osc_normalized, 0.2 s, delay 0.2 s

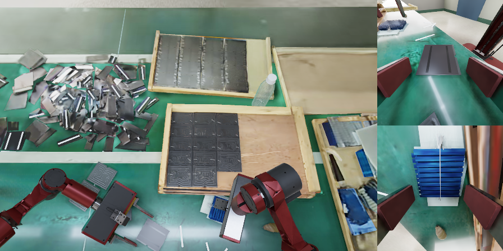R 471 -109 42, 0 0 -100, 95 -31 0, 71. L 422 161 20, -42 -78 -47, -88 47 0, 84. Camera 404 8 804, 42 1 -91, 1 -100 -1

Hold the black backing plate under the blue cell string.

[-0.001, 0.001, -0.011, 0.000, 0.000, 0.000, -0.52, -0.001, 0.001, -0.007, -0.004, 0.002, 0.013, -0.79]
